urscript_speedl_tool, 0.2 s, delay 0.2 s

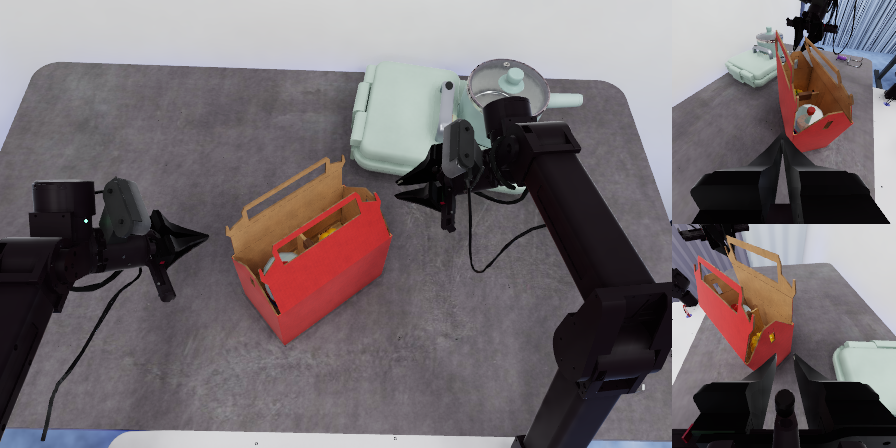R 127 653 419, -81 58 11, 13 0 99, 24. L -176 636 317, 75 53 40, 47 1 -88, 0. Camera 850, 3 88 48, 100 -3 0

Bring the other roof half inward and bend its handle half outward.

speedl(in_tool([0.000, 0.000, 0.000, 0.00, 0.00, 0.00]), a=5) # right
rq_move(182) # right
speedl(in_tool([0.023, 0.070, 0.033, 0.00, 0.00, 0.00]), a=5) # left
rq_move(255) # left
